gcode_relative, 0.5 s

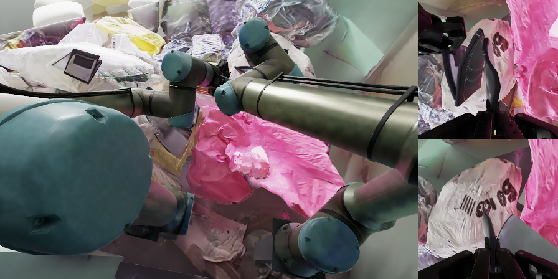R 568 -83 381, 60 -20 -77, -76 14 -63, 6. L 499 54 371, 67 -34 -65, -59 28 -76, 4. Camera -89 -19 867, 52 14 -84, 21 -98 -3

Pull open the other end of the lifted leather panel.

T1 G91 G1 X17.5 Y-1.3 Z34.4 A-9.2 B9.8 C12.9 S0.0
T2 G91 G1 X-48.2 Y44.6 Z-23.2 A-8.2 B12.4 C9.7 S0.0
